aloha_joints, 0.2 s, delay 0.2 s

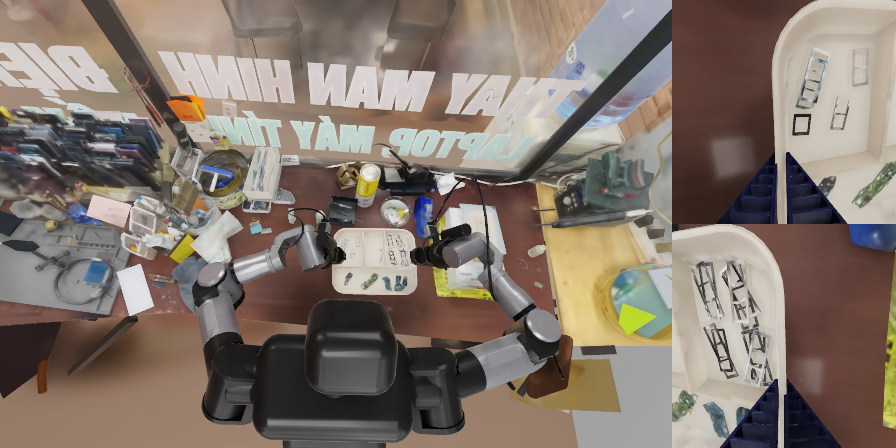R joints -37 -77 40 -102 -91 63 -62, 357 -275 107, 15 32 -93, 0 -94 -33, 7. L joints -58 35 -51 -104 58 83 19, 357 2 107, 15 -27 -95, -1 -96 27, 9. Camera 68 7 1322, 33 -1 -94, 2 -100 1
[-1.005, 0.613, -0.897, -1.815, 1.010, 1.457, 0.325, 0.09, -0.645, -1.345, 0.699, -1.786, -1.586, 1.101, -1.074, 0.06]

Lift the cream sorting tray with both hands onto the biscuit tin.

[-1.005, 0.610, -0.895, -1.807, 1.015, 1.460, 0.322, 0.29, -0.646, -1.341, 0.701, -1.782, -1.586, 1.103, -1.084, 0.29]
